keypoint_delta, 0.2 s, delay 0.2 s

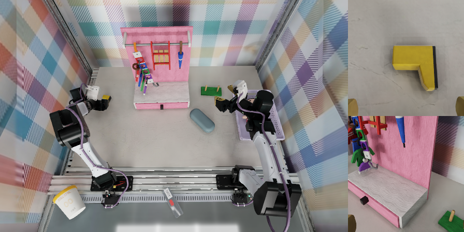R 213 652 488, -64 18 75, 76 0 65, 81. L -446 898 619, 10 69 71, 98 4 -18, 74. Camera 954, 0 87 50, 100 1 0

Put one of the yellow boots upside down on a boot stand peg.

R500500500497500497503501503 L498503509515497496508502504
